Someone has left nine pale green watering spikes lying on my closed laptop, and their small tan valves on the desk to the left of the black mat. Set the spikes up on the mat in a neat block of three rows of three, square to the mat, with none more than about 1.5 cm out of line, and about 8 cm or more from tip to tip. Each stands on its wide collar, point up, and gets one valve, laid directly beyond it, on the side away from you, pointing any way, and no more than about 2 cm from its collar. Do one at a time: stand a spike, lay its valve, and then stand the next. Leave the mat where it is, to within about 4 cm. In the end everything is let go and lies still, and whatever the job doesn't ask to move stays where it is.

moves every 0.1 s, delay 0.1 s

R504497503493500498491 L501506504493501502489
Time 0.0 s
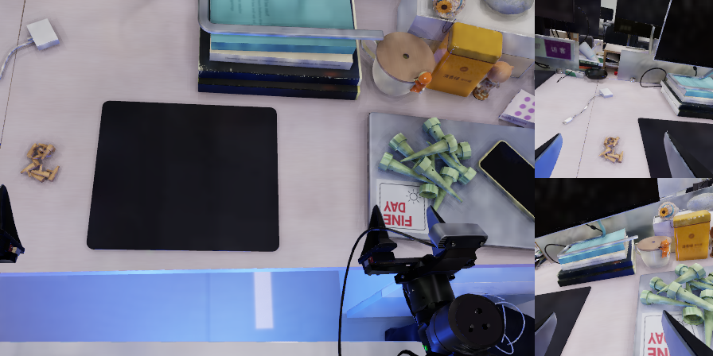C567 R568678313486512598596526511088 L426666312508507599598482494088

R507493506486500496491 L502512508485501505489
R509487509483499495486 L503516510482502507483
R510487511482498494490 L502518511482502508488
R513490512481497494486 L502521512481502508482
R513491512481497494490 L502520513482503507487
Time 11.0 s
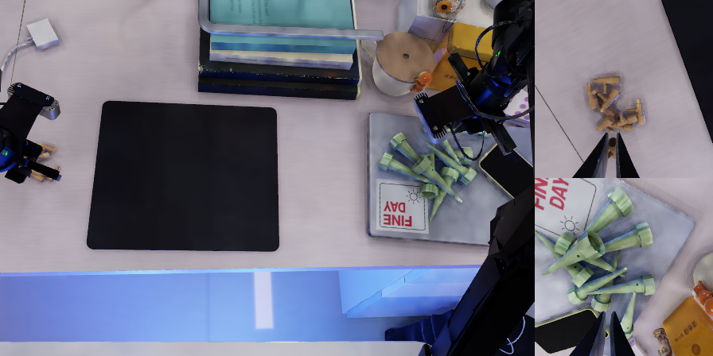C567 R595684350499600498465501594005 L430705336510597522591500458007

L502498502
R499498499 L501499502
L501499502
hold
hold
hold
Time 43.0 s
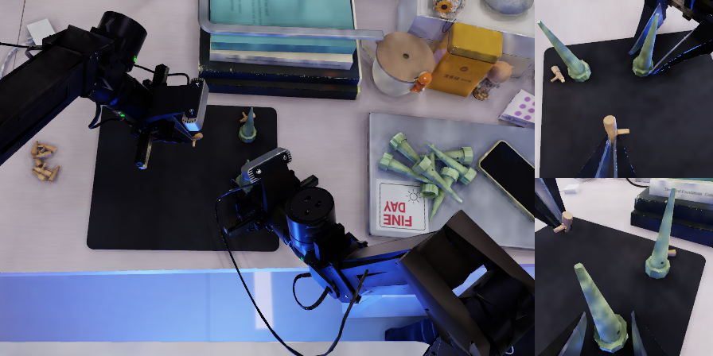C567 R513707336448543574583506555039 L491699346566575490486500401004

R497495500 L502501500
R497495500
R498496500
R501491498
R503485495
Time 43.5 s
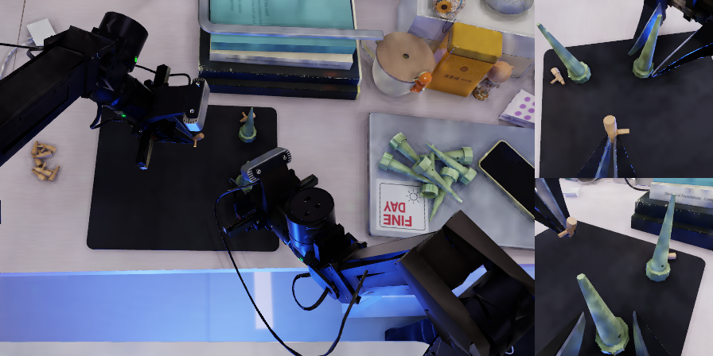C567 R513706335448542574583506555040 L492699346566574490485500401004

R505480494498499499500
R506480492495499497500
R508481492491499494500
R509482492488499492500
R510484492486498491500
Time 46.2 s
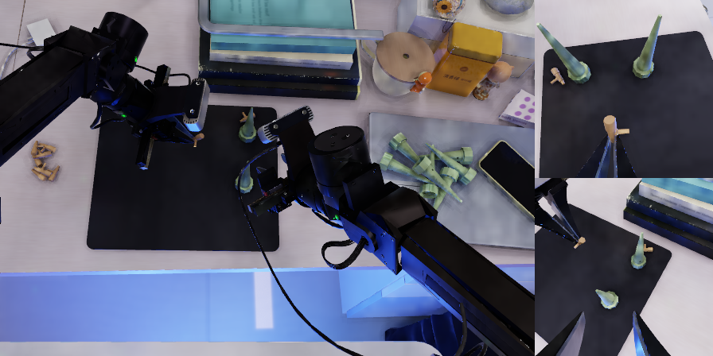C567 R522683331457570557583506555040 L492699346566574490486500401004

R533498502486512506500 L524513496500496501498
R535500500484513506500 L527515498501494501498
R535500500484513506500 L526518499501494501498
R535500499484513505500 L525518500501494501498
R535501499485513505500 L520516502501495501498
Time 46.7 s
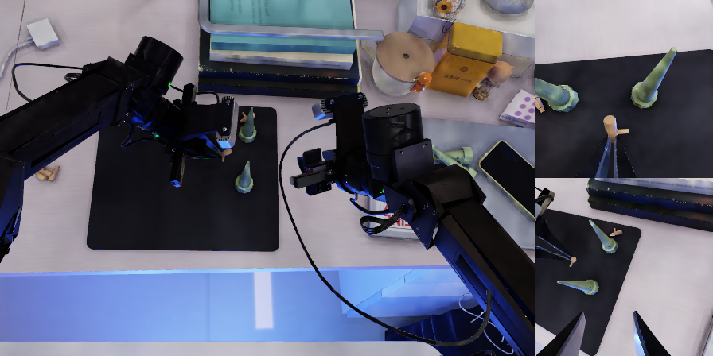C567 R538681333461578550591523534040 L504706343567574493490499400004

R535502499484513505500 L516514503501497502498
R535502499484514505500 L509511504502498502498
R534501499485514504500 L505508504502498501498
R534501498485515504500 L502503505502498501514
R534501499485515504500 L500502504501498501511
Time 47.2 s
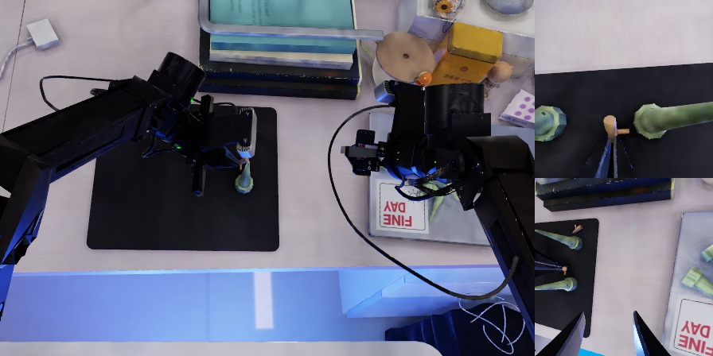C567 R556679334466585541594534507040 L510711342567574495493499400005

R534502498485515504500 L499501504501499501507
R534501498485515503500 L499501504
R534501498485515503500 L495496504
R534501498486516503500 L490490504
R534501497486516502500 L482482503501498501500
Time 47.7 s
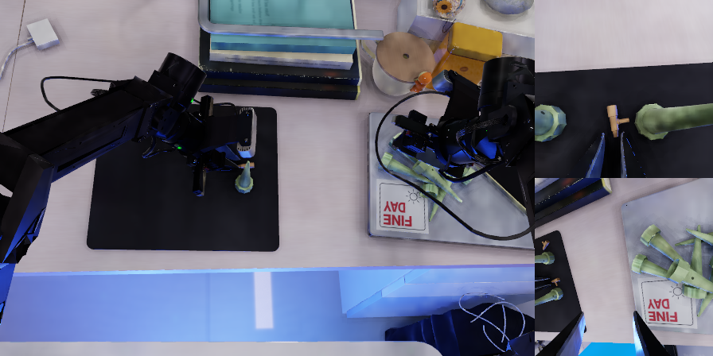C567 R573678336472591530590536476040 L510712342567574495493499400014

R534500498486516501500 L477476502
R534501498486517501500 L471477500499494504500
R533502497486517500500 L467480497496489507500
R520503495484533505500 L464484496494486509500
R507503494483550510500 L463486497494484510500
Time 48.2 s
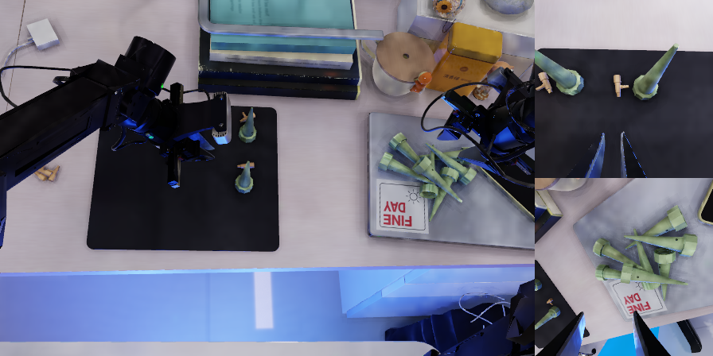C567 R589677337477595521578531445040 L498702342563577499503496400014

R500503495483560513500 L462488497494483510500
R500502497483563513500 L462487496495483509500
R500502497483564513500 L461490496496483509500
R500502497483564513500 L460493496496483509500
R500502497483564513500 L459497496496483509500
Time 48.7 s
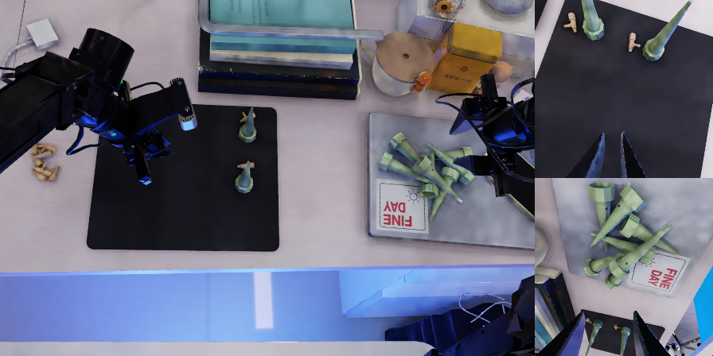C567 R589677337477595519498519402040 L481696340552585507529490405014

R500502497483564513500 L459499496496483508500
R501513497488541508500 L459502496497483508500
R501524496494519504500 L460504496497482508500
R501531497497506501500 L460506497498482507500
R500530499 L460508497499482507500
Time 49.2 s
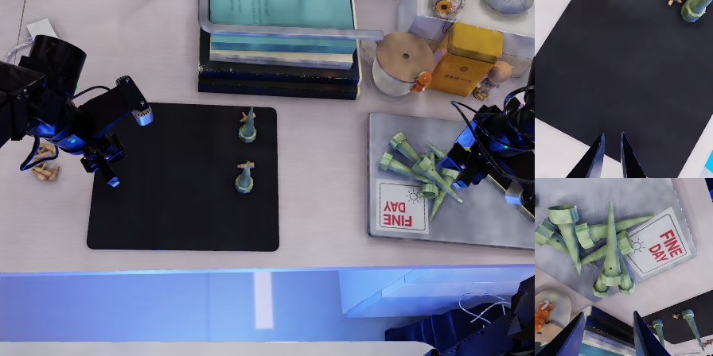C567 R588682336476596517438499422040 L463697337539591514554489417014

R501518500 L461509498500482507500
R501508499 L461509500500482507500
R500503498 L475505501501488505500
R500504496 L478505501501489504500
R500504496 L478506500501489504500
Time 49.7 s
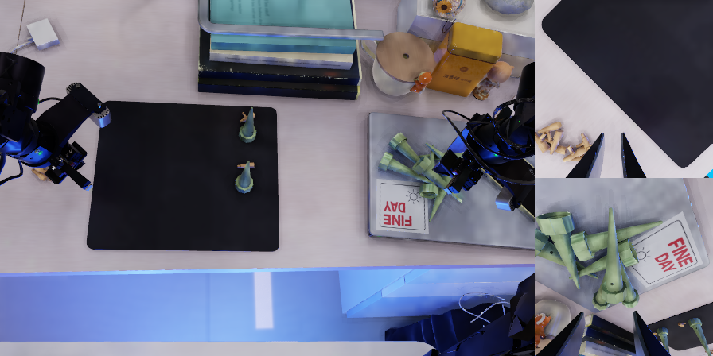C567 R589688337477595519437500423040 L448701335528594520573493432014

R500503496 L475507500501489504500
R500502497 L483504502502492504500
R500502497 L486503502502494503500
R500502498 L486503501502494503500
L486503500501494503500
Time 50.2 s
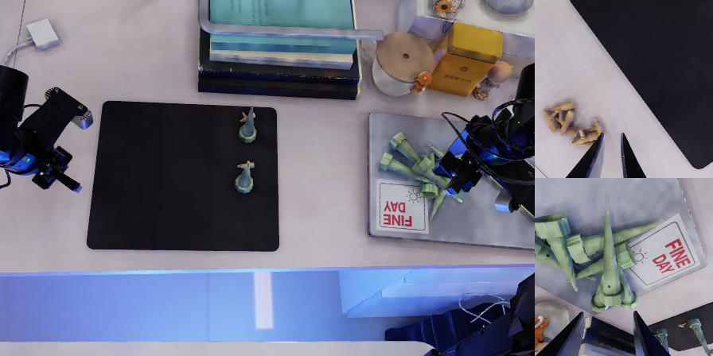C567 R589688336477596518436499423040 L441704334522595523581495441014

L487502501501494503500
L489502502501495503500
L489502501501495503500
L489502501501495503500
L489502501501495502500
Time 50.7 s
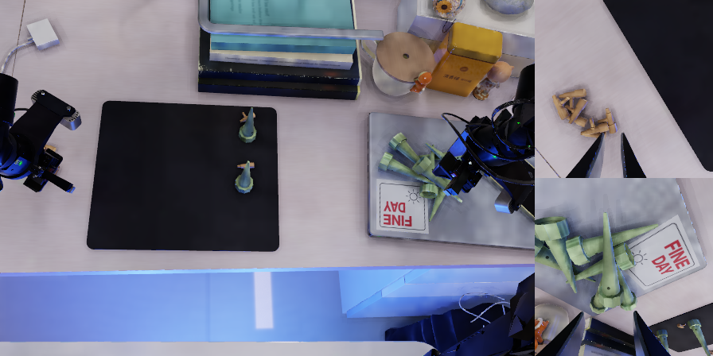C567 R589688336477596517436498423040 L437705334519595525585497447014

L492500502502496502500
L495499502501498502500
L496498502
L496499501
L496499501
L496499501
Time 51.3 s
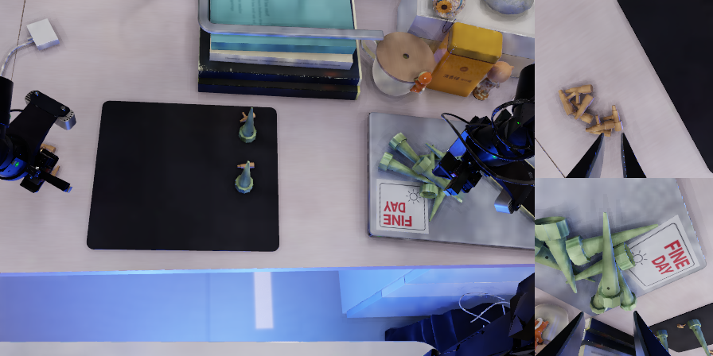C567 R589688336477596517436498423040 L436706334517595526586498450014

L497499501
L498500500
hold
hold
hold
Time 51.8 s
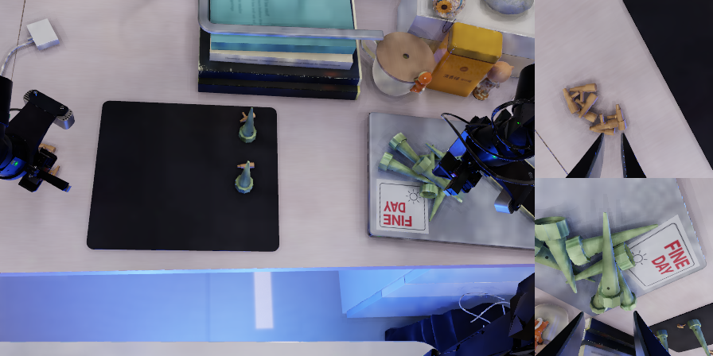C567 R589688336477596517436498423040 L435706334516595526587499450014

R499506501504500505500 L503504505497495501500
R498511501509500510500 L507508510493490503500
R498513503512499513500 L510513512491488504500
R498513507514499513500 L509516510491486504500
R498513507512499509500 L505516506493490503500
R498512506509498506500 L502515503496493502500
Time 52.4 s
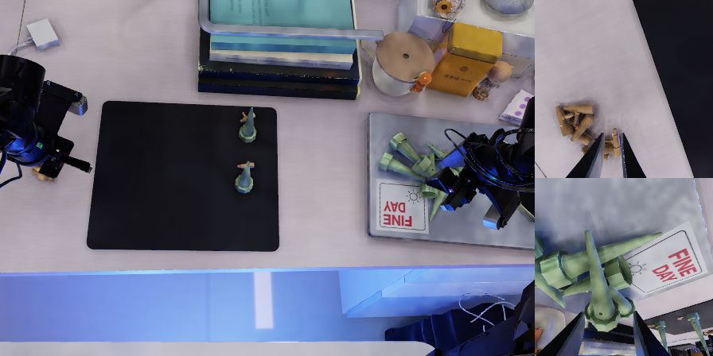C567 R588696335463589527435496424040 L438710339508598518593499464014

R499509506507498503500 L501512501498497501500
R499507505504499502500 L501510502
R500503504503499501500 L501506501
R499500503 L501504500
R499499502502500501468 L501504500500500500486
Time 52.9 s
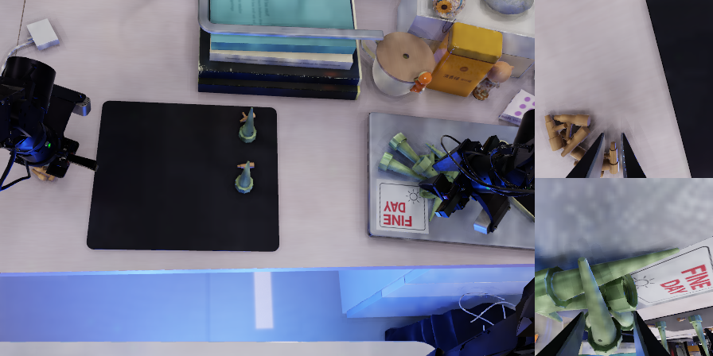C567 R588701336460586531436498423040 L439713340506599516595499467014

R499498502502500501468 L501504500500500500486
R500498502502500501481 L500504500
R500497502502500501492 L499504499
R499498502502499501492 L499504499
R499498501501500500492 L499504500
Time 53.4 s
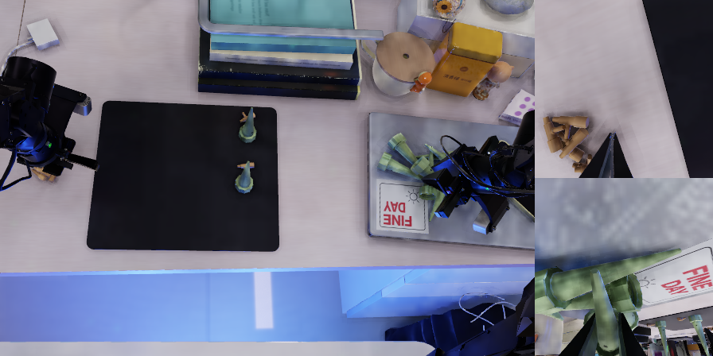C567 R587701336459585532436498423016 L439713340507598516595499467000

L499504500
L499504500
R501495500 L499502500
R501489500 L499501500
R501484500497500497490 L499498499
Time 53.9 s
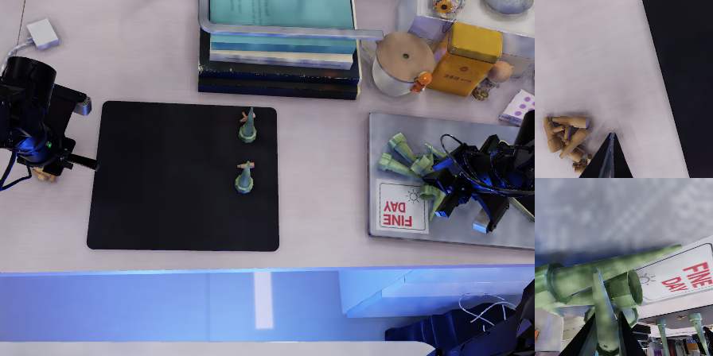C567 R587700336459585532436499423016 L439713340507598516595499467000

R500484499494500493490 L499496499
R501487497490500488490 L498493498501500500500
R501488496487500486490 L499490497503500499500
R503488496486501485490 L499487496505500498500
R503489495485501485490 L499485497506500498500
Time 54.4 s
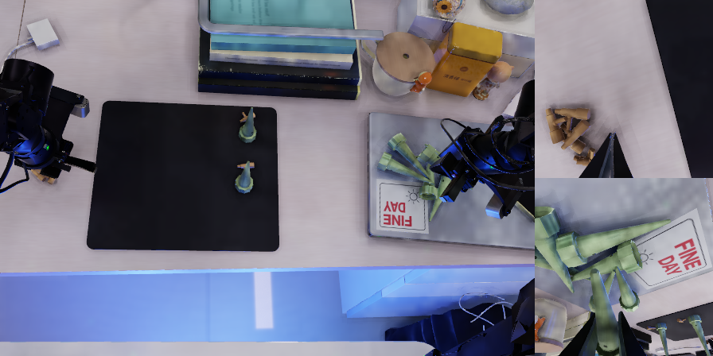C567 R587691337472593523437500422016 L438712339506598517595499468000

R503489494484501484490 L499485495506500497500
R503487494485501484490 L498486493507500497500
R504487493485501483490 L498487491507501497500
R504487493485502483490 L499487491507501497500
R504494493489502489490 L500490496504501497500
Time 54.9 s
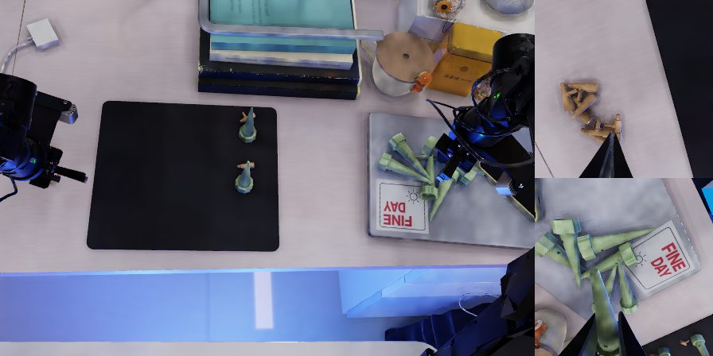C567 R587684337495600504438499422016 L436708334508596526595501469000

R504499493494501495490 L502494501502501498500
R504501496497501497490 L503496502
R504500498498501498490 L503496502
R504500498 L502496502
R502500498 L502496502
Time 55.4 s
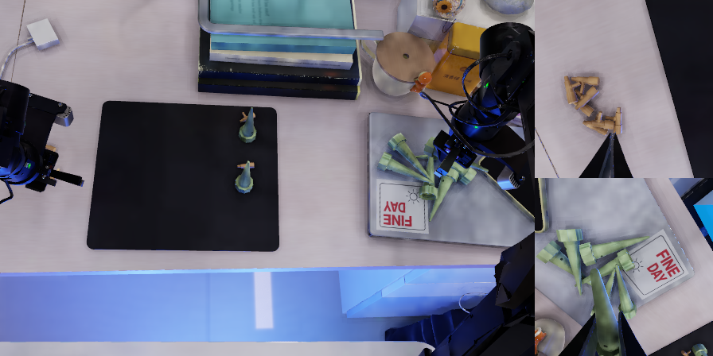C567 R588683337500600498437498422016 L436706333509596528595500469000

R502501498 L502496502
L501497501
hold
hold
hold
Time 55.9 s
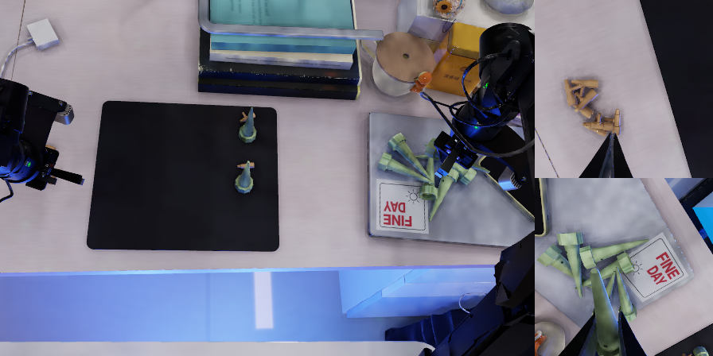C567 R588683336502600496437498423016 L437706334510595529595500468000

hold
L503504503497507502514
L505509506494514504514
L507514506492519504513
L506516504491520504505
L505516502493515503500
L503516500495510502500
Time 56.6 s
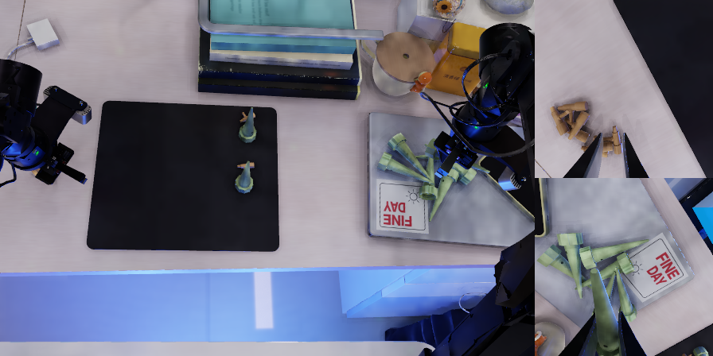C567 R588683336502600496437498423016 L438710337511598518586500448017

L502513499497505501500
L501511499
L501507500
L501505499
L501504499500500500483
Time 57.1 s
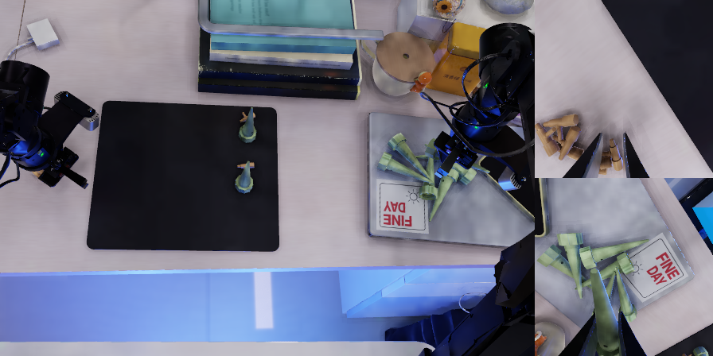C567 R588683336502600496437498423016 L439713338510598514582500443017

L501504499500500500483
L500504499499500501495
L500504499
L499504499
L499504499
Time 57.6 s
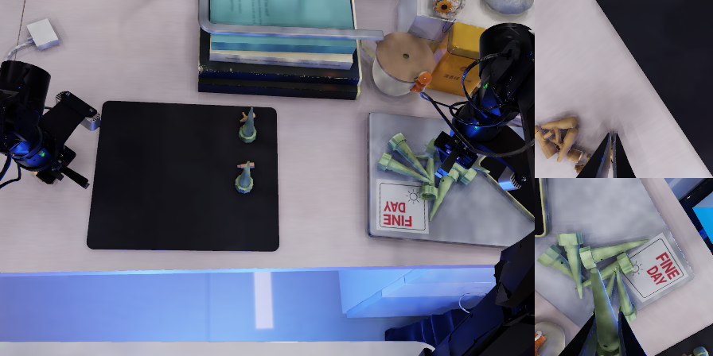C567 R588683336502600496437498423016 L439713338511598515582499443003

L500504499
L500504499
L499500499
L499496499
L498490496502500498498
L496483494505500496498
L492477491509500494498
L488477490510500493498
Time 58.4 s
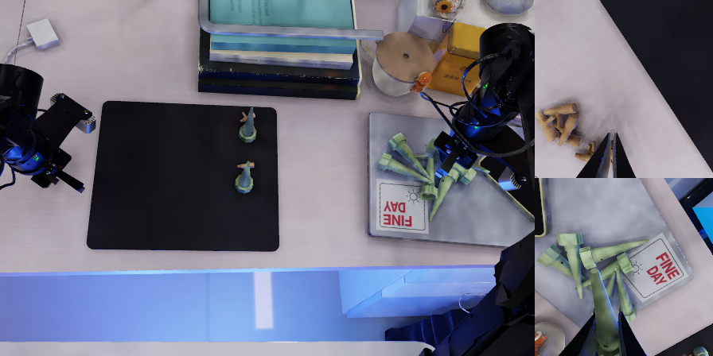C567 R588683336502600496437498423016 L438710335513598518582500443003

L493485494507500495498
L500493499503501497498
L503497501
L502497501
L502497501
